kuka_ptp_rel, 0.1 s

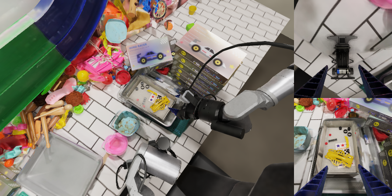R joints -27 -70 70 -132 17 60 2, 356 -215 103, 77 12 -62, 15 -99 1, 70. L joints -46 26 -55 -106 46 99 -37, 263 32 59, 0 0 -100, 80 -60 0, 71. Camera 310 38 771, 22 -26 -94, -76 -66 1

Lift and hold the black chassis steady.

R: PTP_REL {A1 -3.07, A2 1.42, A3 -0.27, A4 2.58, A5 -4.31, A6 -0.44, A7 -1.98}
R: GRIP(29.3)
L: PTP_REL {A1 -0.98, A2 0.45, A3 -1.78, A4 0.88, A5 0.45, A6 -1.68, A7 -0.28}
L: GRIP(50.1)
